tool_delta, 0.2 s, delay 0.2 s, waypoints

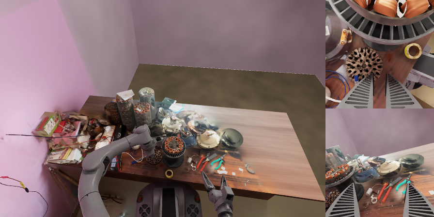R 271 1021 410, 0 35 94, 96 26 -10, 119. L -93 1134 579, 12 99 2, 39 -3 -92, 29. Camera 1221, -2 73 68, 100 2 0

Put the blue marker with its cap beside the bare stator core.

R500500500500500500499 L491456489503492495501
